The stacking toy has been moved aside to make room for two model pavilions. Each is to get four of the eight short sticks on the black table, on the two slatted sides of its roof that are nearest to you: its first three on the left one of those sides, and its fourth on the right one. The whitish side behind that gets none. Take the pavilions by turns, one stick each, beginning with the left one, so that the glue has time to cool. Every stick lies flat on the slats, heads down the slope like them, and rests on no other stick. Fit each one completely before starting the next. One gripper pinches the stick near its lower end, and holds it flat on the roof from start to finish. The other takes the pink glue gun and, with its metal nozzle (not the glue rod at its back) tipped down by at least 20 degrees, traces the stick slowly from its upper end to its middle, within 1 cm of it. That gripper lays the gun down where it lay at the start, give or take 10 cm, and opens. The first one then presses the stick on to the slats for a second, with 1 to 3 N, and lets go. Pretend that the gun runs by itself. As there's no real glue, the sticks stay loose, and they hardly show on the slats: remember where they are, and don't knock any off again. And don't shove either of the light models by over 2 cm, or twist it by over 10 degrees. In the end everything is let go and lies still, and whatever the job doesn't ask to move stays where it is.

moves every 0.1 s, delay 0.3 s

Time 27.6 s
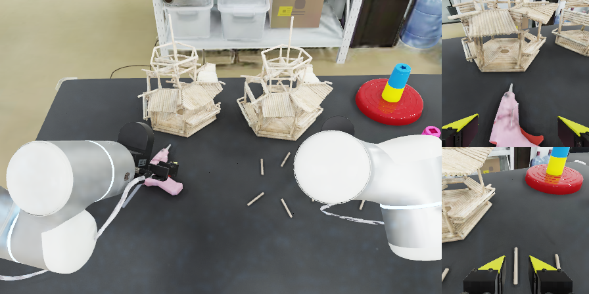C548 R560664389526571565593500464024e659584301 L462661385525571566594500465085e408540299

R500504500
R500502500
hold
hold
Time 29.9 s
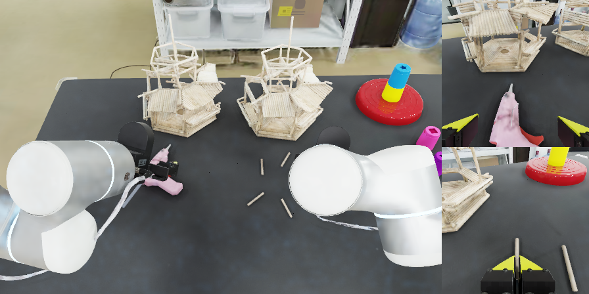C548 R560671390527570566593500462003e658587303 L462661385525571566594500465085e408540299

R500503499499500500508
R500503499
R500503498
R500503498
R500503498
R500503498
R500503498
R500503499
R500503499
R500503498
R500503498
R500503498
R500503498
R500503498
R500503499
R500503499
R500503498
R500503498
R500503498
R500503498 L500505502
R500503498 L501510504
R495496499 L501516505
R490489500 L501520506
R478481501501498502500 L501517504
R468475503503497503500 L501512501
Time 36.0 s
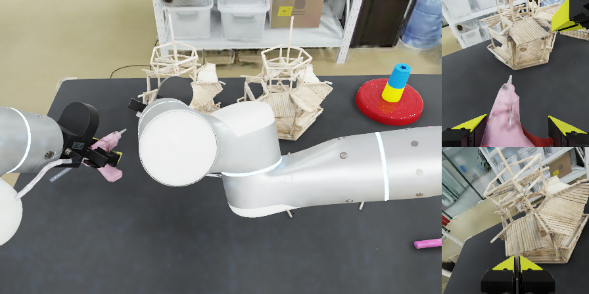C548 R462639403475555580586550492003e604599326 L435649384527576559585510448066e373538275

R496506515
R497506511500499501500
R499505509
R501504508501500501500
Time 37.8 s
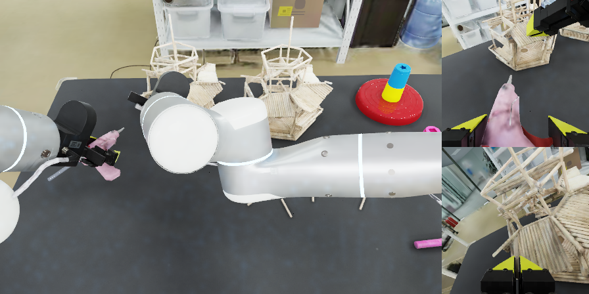C548 R458643414470551580584554496003e599605326 L435649384528576559584510447066e371538274

R498507501 L498481521500514509490
R500505501 L498478524500514509490
R500502501 L498479524500514509490
L498478525500515510490
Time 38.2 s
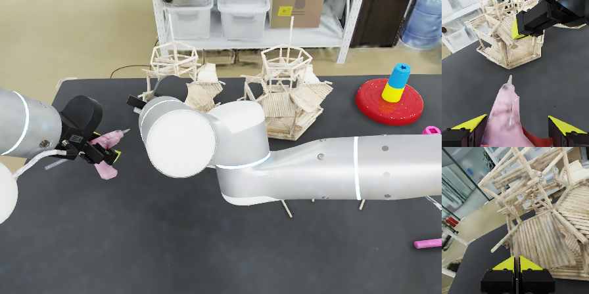C548 R457645414470551580584554497003e598606326 L436648386529581552573516434066e370538272

L498478525500515510490
L499477526501515510490
L500479525500515510490
L501481524499515510490
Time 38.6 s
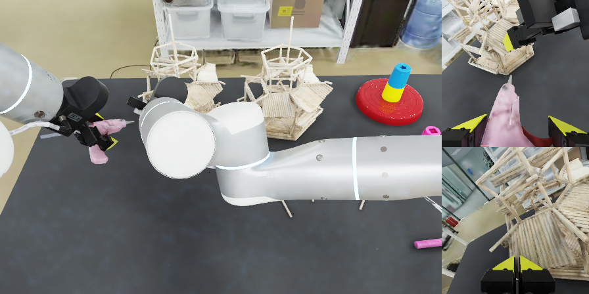C548 R457646414470551580584554496003e598607326 L435642392527586542553523418066e370538272

L501480525500515510490
L501480525500515510490
L501481524500515510490
L501481525500516510490
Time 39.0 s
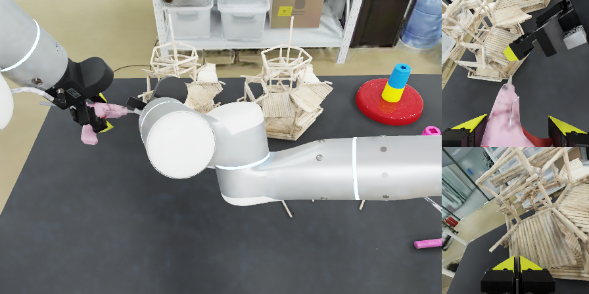C548 R457646414470551580584554496003e598607326 L434636399523591534529526408066e372537274

L503483526500515510490
L505485528500514510490
L508490527500511507490
L510494525500507505490
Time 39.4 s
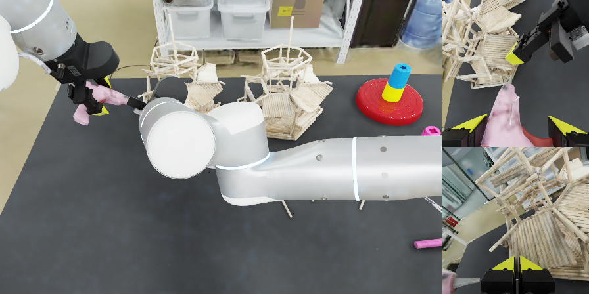C548 R457646414470551580584554496003e598607326 L434631406517595526502526404066e377538280

L508499520500505504490
L507500516500504503490
L505499511500503502490
L504499509
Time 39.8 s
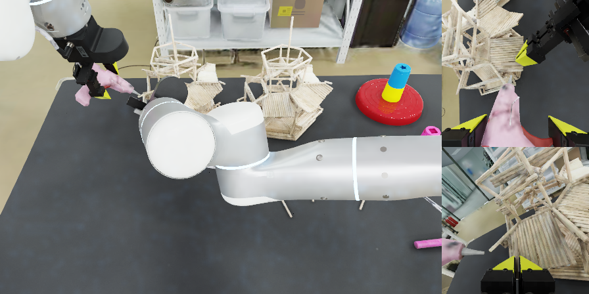C548 R457646414470551580584554496003e598607326 L436628415512597523486524404066e382540287

L504500508501501502490
L503501507500502502490
L504501507
L503501508500501501490
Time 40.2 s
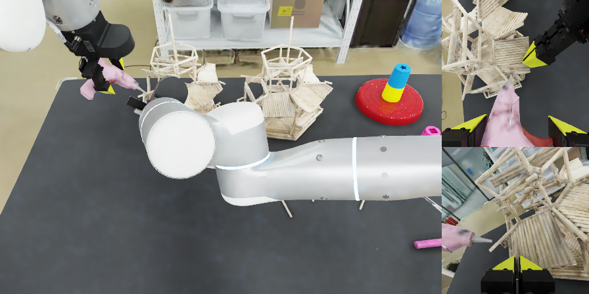C548 R457646414470551580584554496003e598607326 L438628418510597522482524405066e385541290

L503501507
L503501505
L502500503
L501500502
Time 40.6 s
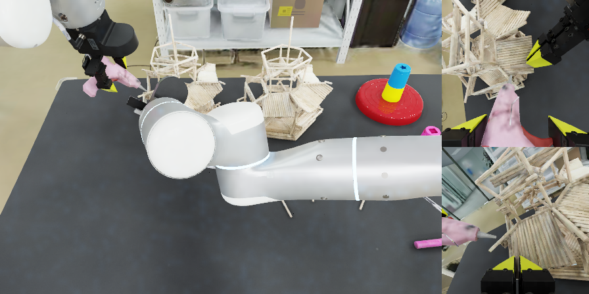C548 R457646414470551580584554496003e598607326 L439628420509597522480523405066e387542292

hold
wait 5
L501502501
L503504501
R500501500 L504506501500501500490
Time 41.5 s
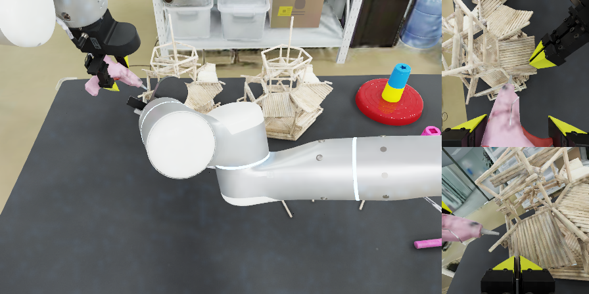C548 R457646414470551580584554496003e598607326 L440629421509597522479523405066e388543293

L504508502
L503508502
L502508502
L500504501
L499502501
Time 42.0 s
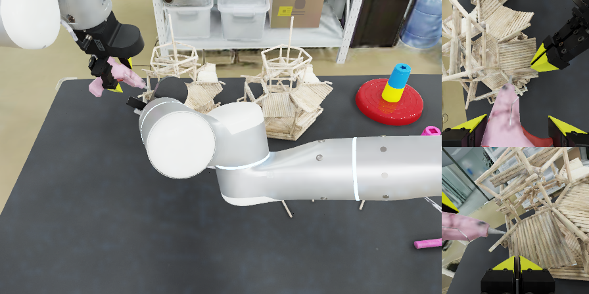C548 R457646414470551580584554496003e598607326 L442630422509597522478523405066e389544294

L498501499
L498501498
L498502497
L498502496
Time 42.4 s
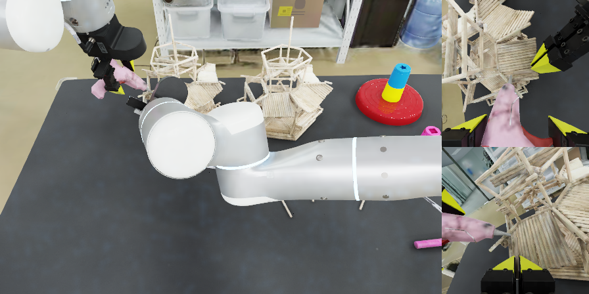C548 R457646414470551580584554497003e598607326 L442632422509597522478523405066e389544295

L497501496
L497501496
L497501496
L497502496
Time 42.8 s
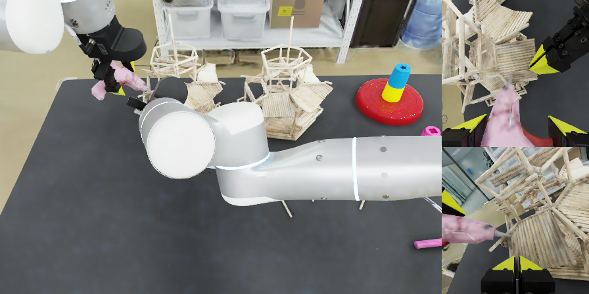C548 R457646414470551580584554497003e598607326 L442632421509597522478523405066e389544295

L497502496
L497502496
L497501496
L497501496
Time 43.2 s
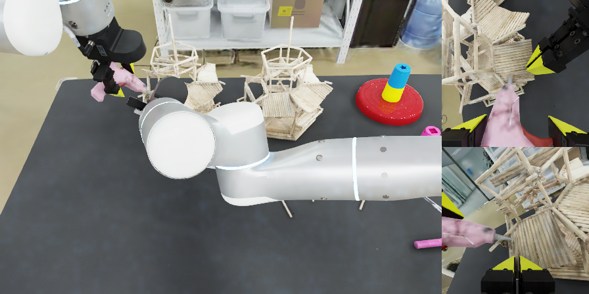C548 R457646414470551580584554497003e598607326 L442632420509597522478523405066e388543294

L497501496
L497501496
L497501496
L497501496
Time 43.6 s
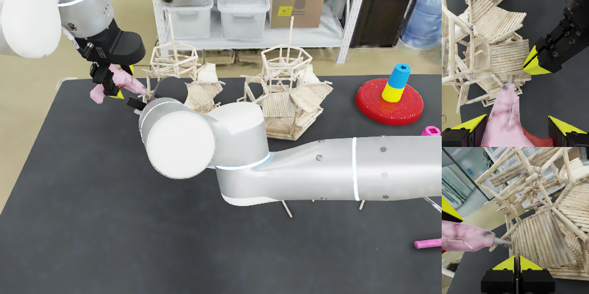C548 R457646414470551580584554497003e598607326 L442632419509597522478523405066e387543293

L497501496
L498501496
L498501496
L498501496
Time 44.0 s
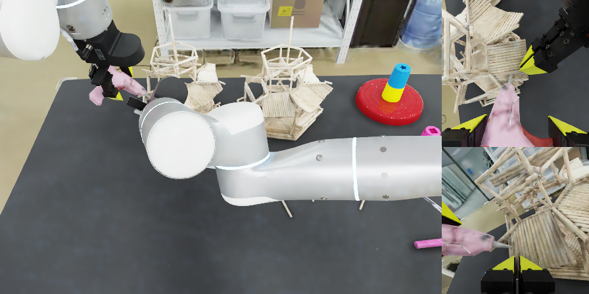C548 R457646414470551580584554497003e598607326 L442633418509597522478523405066e387543292

L498501496
L498501496
L498501497
L498500498
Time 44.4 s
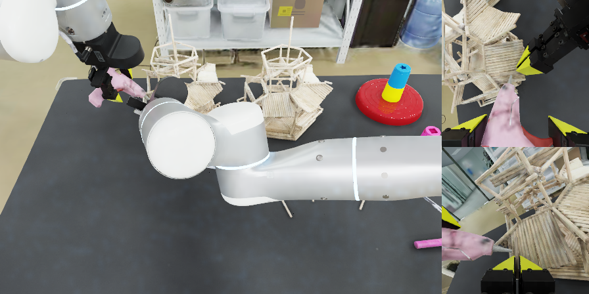C548 R457646414470551580584554497003e598607326 L442633416509597522478523405066e386542292

L498500499
L498500499
hold
hold
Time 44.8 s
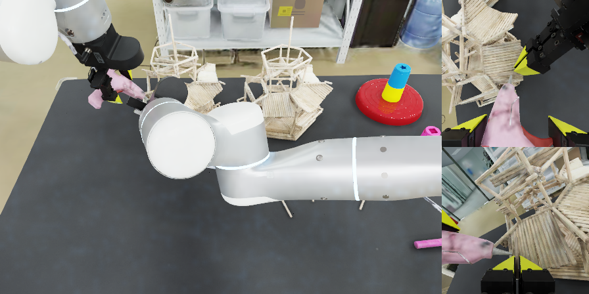C548 R457646414470551580584554497003e598607326 L442633416509597522478523405066e386542291

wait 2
L499500499
L499500498
L497495504
L495490509
L489484504501496498490
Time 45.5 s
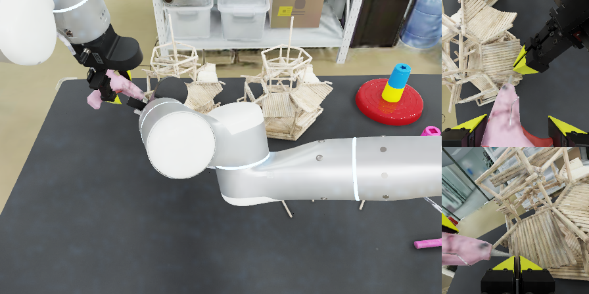C548 R457646414470551580584555497003e598607326 L441633415509597522478523405066e386542291

L486482496502492495490
L487490485502488492490
L489500479502485490490
L493513475501485490490
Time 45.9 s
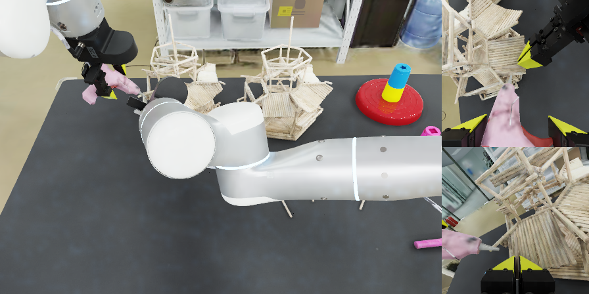C548 R457646414470551580584555497003e598607326 L438629416510597523482524405066e384541289

L497518475500485490490
L501519476500486490490
L502519476500486490490
L502519476500485489490
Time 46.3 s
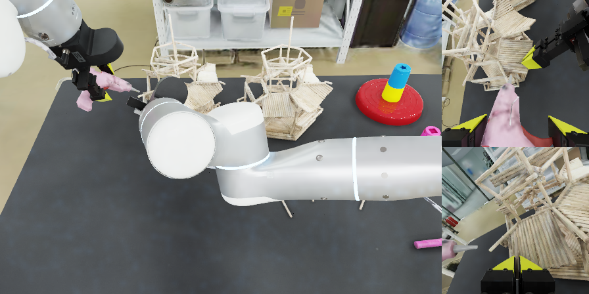C548 R457646414470551580584555497003e598607326 L435628411517594530507530405066e378538281

L501520476500485490490
L501520476500486490490
L502519477501486490490
L501520477500485490490
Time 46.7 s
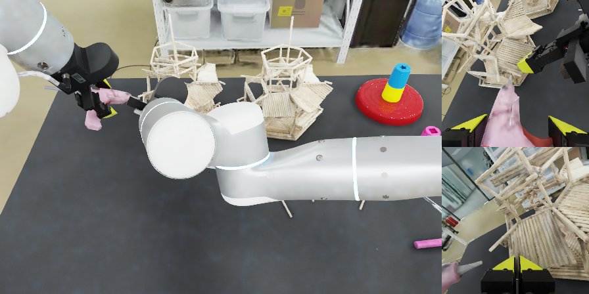C548 R457646414470551580584555497003e598607326 L437633404524590538533529410066e373538276

L501521476500486490490
L502520477500486490490
L502521476500486491490
L502521477500486491490
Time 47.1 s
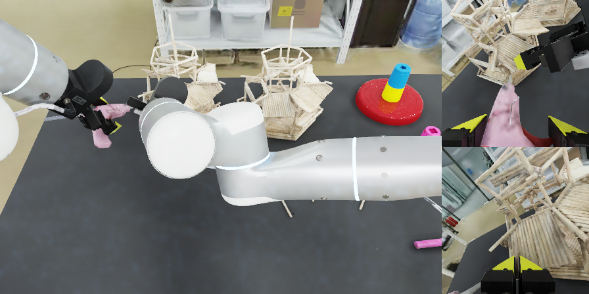C548 R457646414470551580584555497003e598607326 L437638397528584546556525421066e371538273

L503522477500486491490
L506528480500486491490
L509533483500486491490
L512541489500488493490
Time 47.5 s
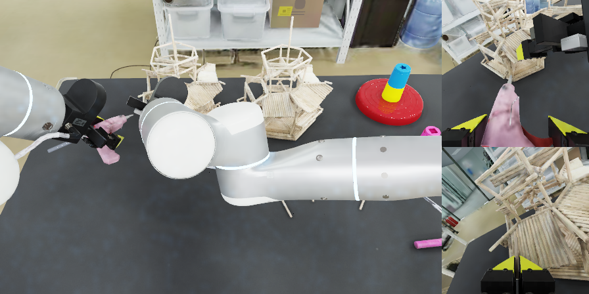C548 R457646414470551580584555497003e598607326 L437643390529578555576517437066e371538273

L513543493499492495490
L512541495498494497490
L506528498499495498490
L506523499499497499490
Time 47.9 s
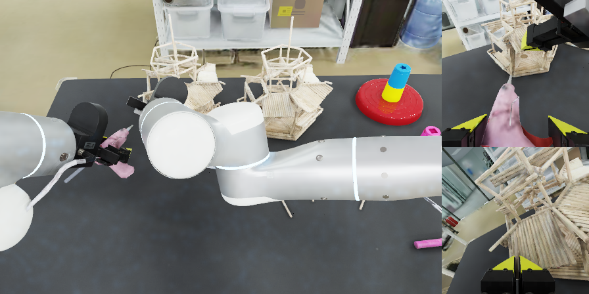C548 R457646414470551580584555497003e598607326 L441652386527572563589506454066e378539282

L505519501499497499490
L505517501500497499490
L505514500
L504514500499499500490
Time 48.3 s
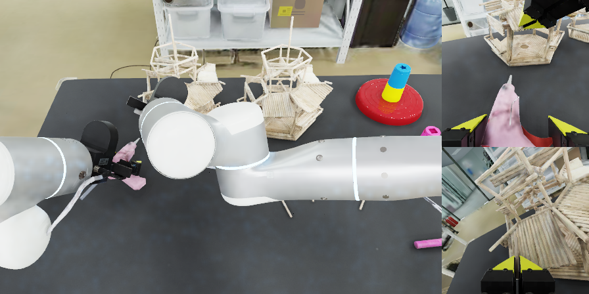C548 R457646414470551580584555497003e598607326 L444662386526571565592502461066e387543292

L503510501499498499490
L502507502
L502507501
L501507501
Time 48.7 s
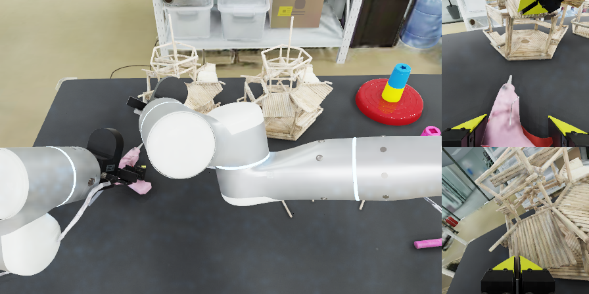C548 R457646414470551580584555497003e598607326 L445666386525571566593501464066e391545297

L500508501500499500490
L499507501
L499505500500500500521
L499503501500500500521
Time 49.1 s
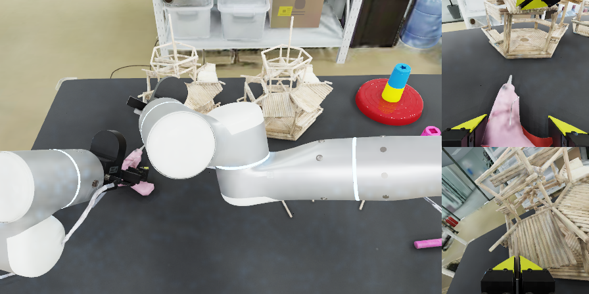C548 R457646414470551580584555497003e598607326 L446668386525571566593500464066e393547299

L500502501500500500517
hold
hold
hold
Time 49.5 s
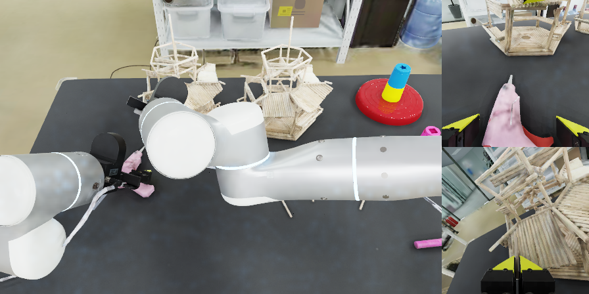C548 R457646414470551580584555497003e598607326 L446669386525571566594500465083e393548300

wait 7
R500500500499500500500
R500500500498499500500
R500500500497498500500
R501499501497498500500
R502498502496498500500
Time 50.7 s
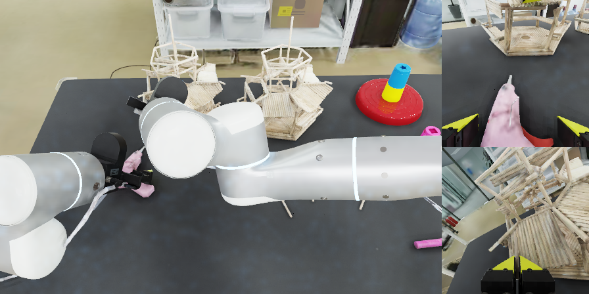C548 R456646414470552580584554496003e598607326 L446670386525571566594500465084e393548300

R502498502496498500500
R502498502497499501500
R502498502497499501500
R502498502496498500500
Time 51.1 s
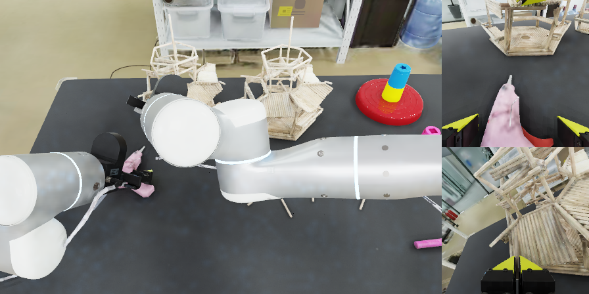C548 R456647413467556576584554497003e598607326 L446670386525571566594500465084e393548300

R502497502496498500500
R502497503497498501500
R502497503497498501500
R502498503496499500500
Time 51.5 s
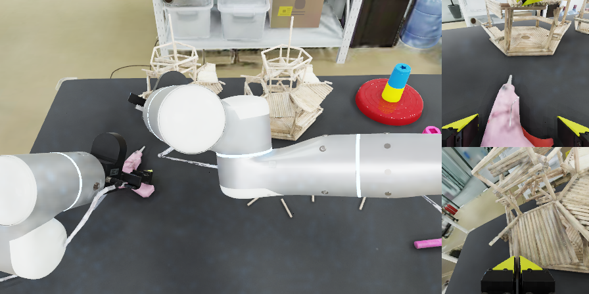C548 R456647413465560572584554497003e599607326 L446670386525571566594500465084e393548300

R502497502496499500500
R501497502497498501500
R501497502497498501500
R501497502496498500500
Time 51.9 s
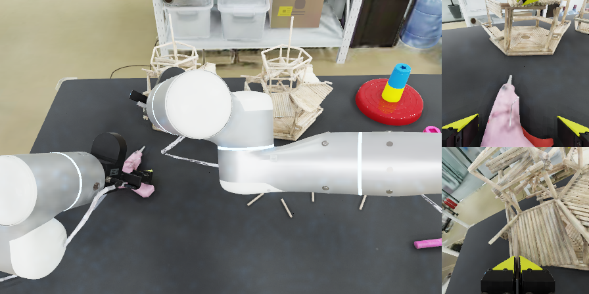C548 R456647413462563567584554496003e599607326 L446670386525571566594500465084e393548300

R501497501496498500500
R500497501497498501500
R500497501497498501500
R500497501
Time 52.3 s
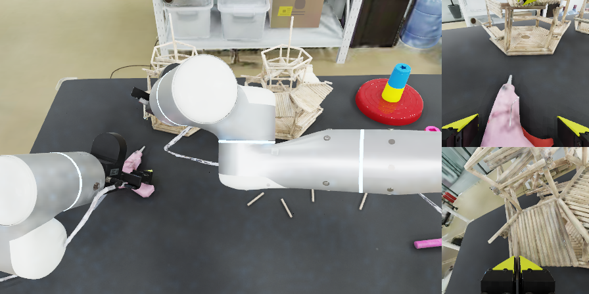C548 R456647414460567563584554496003e600607326 L446670386525571566594500465084e393548300

R500497501
R500497500
R500497500
R500498500
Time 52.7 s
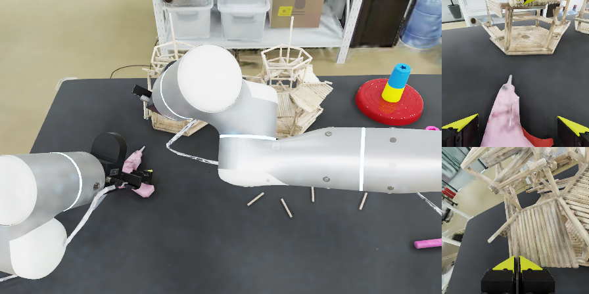C548 R457647414458569560584554496003e600607326 L446670386525571566594500465084e393548300

R499498500
R499498500
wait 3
R499498500500500500514
R499498500500500500507
R499498500
R499500500
R501495495
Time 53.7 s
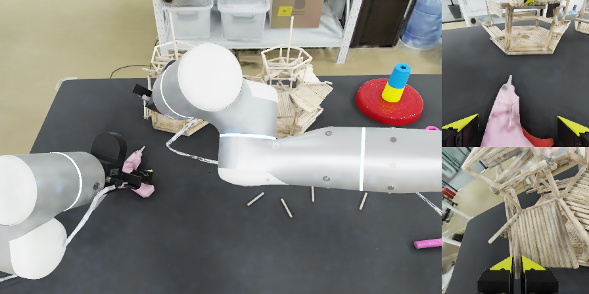C548 R457646414458569560584554496010e600607326 L446670386525571566594500465084e393548300

R504491490
R507491477500499500513
R509493467501499499513
R507497472501499499508
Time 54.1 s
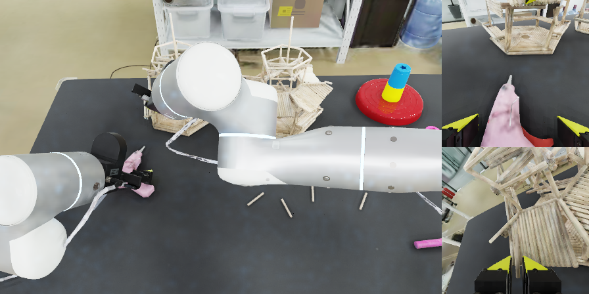C548 R457646413459569560584554496011e600606326 L446670386525571566594500465084e393548300

R515502476501497497500
R526507479502497495500
R534508478502497494500
R524506485501498496500
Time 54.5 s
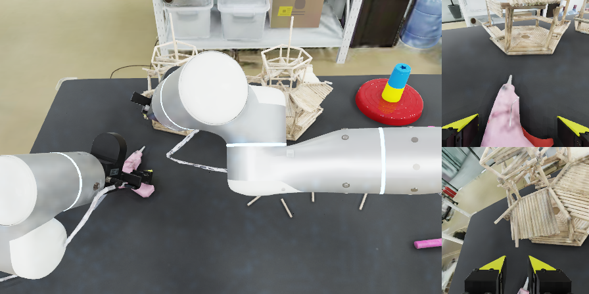C548 R459643403459569560585553498023e607603326 L446670386525571566594500465084e393548300

R524505486502498496500
R529507483503497494500
R534510479503496493500
R525507486501498496500
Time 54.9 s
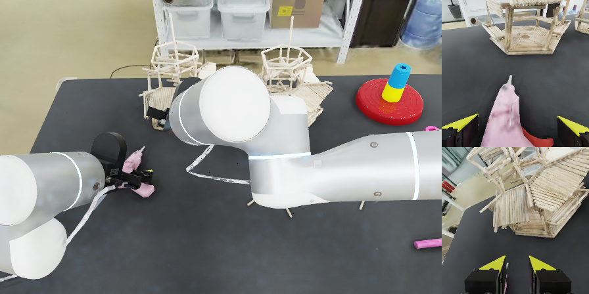C548 R468645396461570560588548502023e617600324 L446670386525571566594500465084e393548300

R525507486501498496500
R530508484502497494500
R535510480503496493500
R525507487502498496500
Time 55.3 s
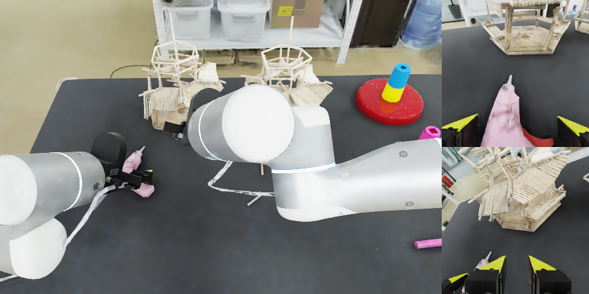C548 R478648390463570561591541507023e626598322 L446670386525571566594500465084e393548300

R525508486501498496500
R530508483502497494500
R535509480503496493500
R525507486502498496500
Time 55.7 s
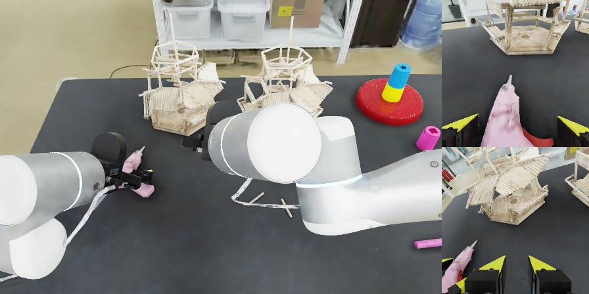C548 R488650384466571562593535512023e635595318 L446670386525571566594500465084e393548300

R526508486501498496500
R530509483502497494500
R535509480502497494500
R525507486501499496500
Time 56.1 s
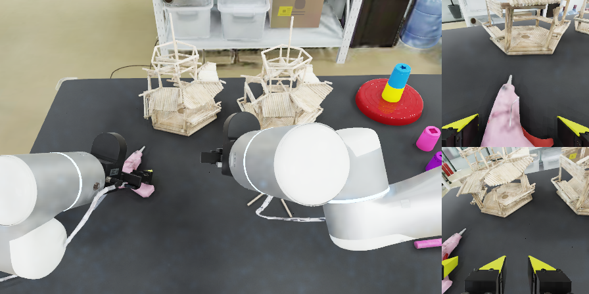C548 R498652378468571563595527518023e643592314 L446670386525571566594500465084e393548300

R526508486501498495500
R529508483502497494500
R535510479503497494500
R525508485502498496500
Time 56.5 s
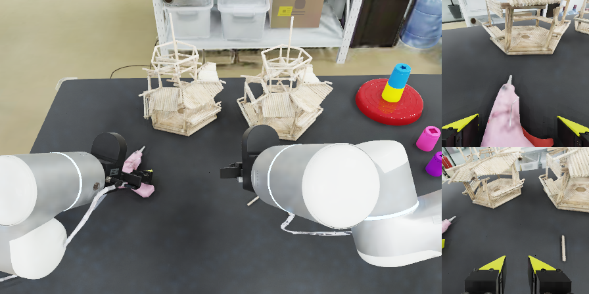C548 R508655372470571564595520522023e651589308 L446670386525571566594500465084e393548300

R526509485501498495500
R530508483502497494500
R533509480502497494500
R525508486501499496500
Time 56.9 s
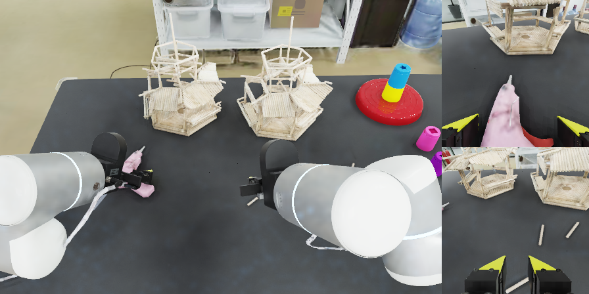C548 R517657366473571565596513526023e658586302 L446670386525571566594500465084e393548300

R521510488500499497500
R519511489501499497500
R519513490500499497500
R515512491500499497500
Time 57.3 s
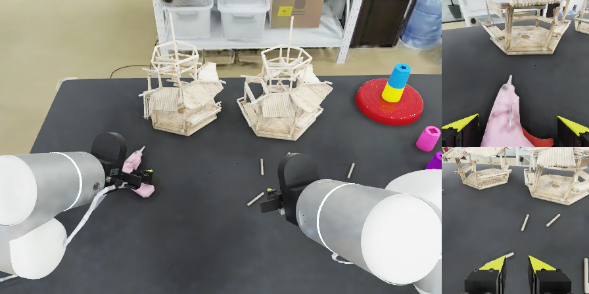C548 R527659361475571566595506530023e664583296 L446670386525571566594500465084e393548300

R512509494
R509507495500500498500
R506507497
R503507497
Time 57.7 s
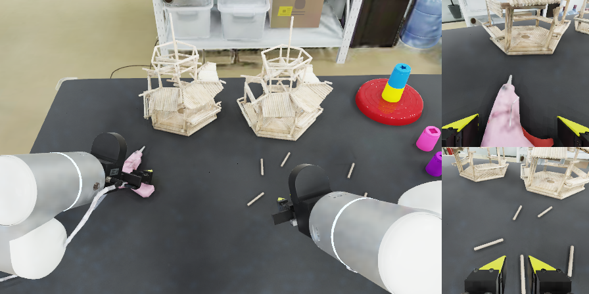C548 R532663357476570567595502532023e668583293 L446670386525571566594500465084e393548300

R503508498
R502509498
R502509498
R502508498
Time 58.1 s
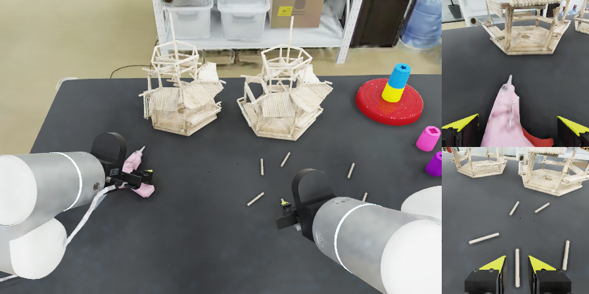C548 R534665357477570567595500532023e669583292 L446670386525571566594500465084e393548300

R502505499
R501503499
hold
hold
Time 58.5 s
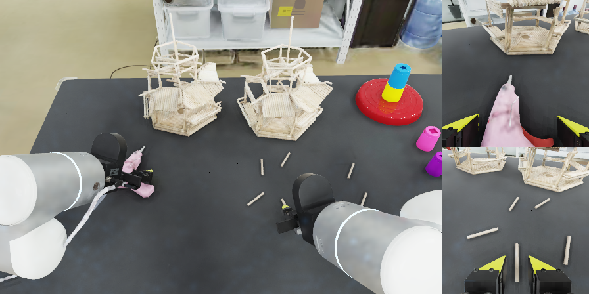C548 R534667356477571567595500533023e669584292 L446670386525571566594500465084e393548300

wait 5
R500503500500499500495
R500506499500499500495
R501508500500500500495
R501506500500501500495
R501505500
